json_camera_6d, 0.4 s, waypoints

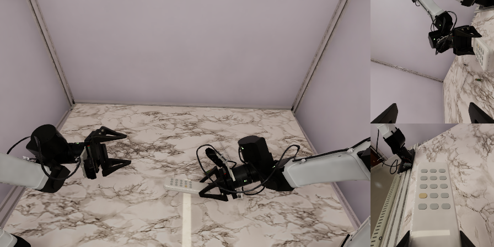R 51 192 627, -93 34 10, 2 -25 97, 51. L -167 73 586, 100 -6 2, 5 92 38, 79. Camera 663, 4 -76 -65
{"right": {"position": [0.051, 0.192, 0.627], "rotation": [-0.356, -0.907, -0.226, 0.018, -0.248, 0.969], "gripper": 0.051}, "left": {"position": [-0.167, 0.073, 0.586], "rotation": [0.037, 0.378, -0.925, 0.048, 0.924, 0.379], "gripper": 0.079}}

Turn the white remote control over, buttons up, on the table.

{"right": {"position": [0.051, 0.241, 0.641], "rotation": [-0.464, -0.718, -0.518, -0.006, -0.582, 0.813], "gripper": 0.028}, "left": {"position": [-0.168, 0.076, 0.586], "rotation": [0.039, 0.356, -0.934, 0.044, 0.933, 0.358], "gripper": 0.080}}
